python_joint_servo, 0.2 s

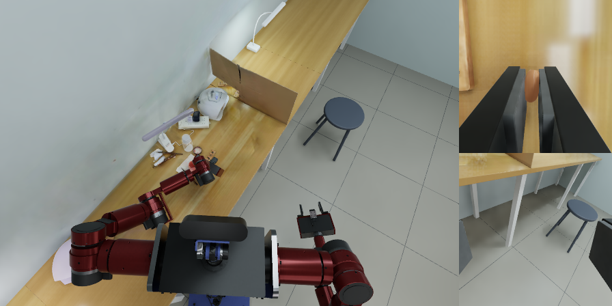R joints 52 -93 77 117 -51 -14 -154, 293 -424 135, 94 2 -35, 12 -95 27, 77. L joints -124 -113 147 -59 -6 77 -30, 508 61 54, 31 -19 -93, -50 -86 0, 7. Camera -81 -31 1326, 48 1 -88, 5 -100 2
right.servo_j([0.915, -1.616, 1.340, 2.035, -0.890, -0.247, -2.682])
right.gripper.move(0.077)
left.servo_j([-2.162, -1.973, 2.562, -1.032, -0.111, 1.352, -0.529])
left.gripper.move(0.007)

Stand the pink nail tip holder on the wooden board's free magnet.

left.servo_j([-2.147, -1.908, 2.498, -1.117, -0.100, 1.399, -0.500])
left.gripper.move(0.002)
